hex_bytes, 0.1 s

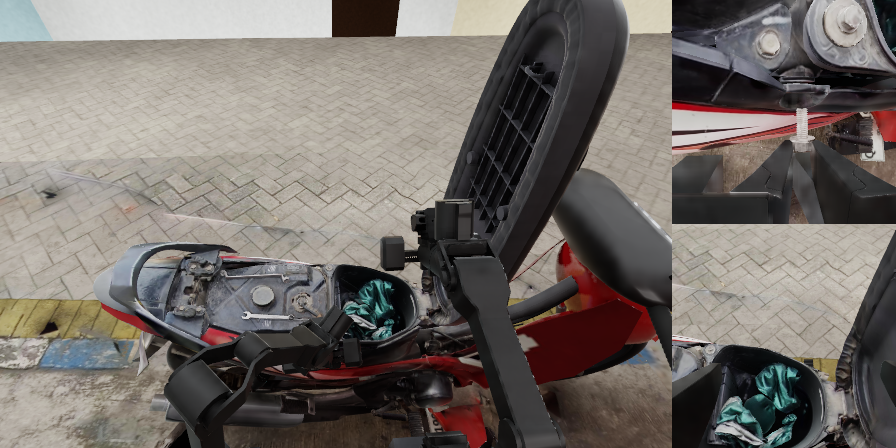R 175 536 446, -7 63 77, 100 2 7, 86. L -20 861 337, 12 95 30, 99 -14 6, 8. Camera 1041, 0 73 69, 100 -1 0

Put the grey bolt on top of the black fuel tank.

8008008008008008000008098027D580F805806FFF
